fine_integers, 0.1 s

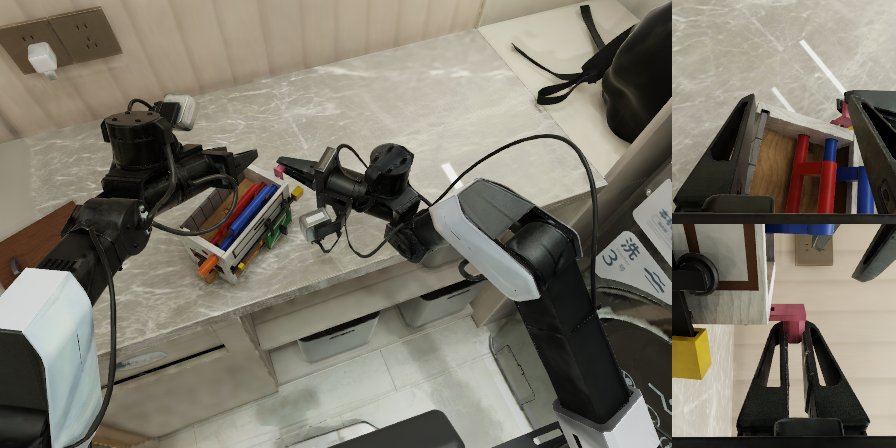R 530 -55 119, 67 74 0, 0 0 100, 11. L 548 18 157, 59 -67 -46, -60 -74 31, 60. Camera 81 10 675, 49 -16 -85, -31 -95 0
53018,-5481,11877,6913,17926,17887,1114,54795,1832,15659,22010,-5603,11431,5968

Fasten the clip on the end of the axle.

52842,-5250,11625,6795,18043,17989,0,54796,1833,15659,22015,-5602,11415,5976
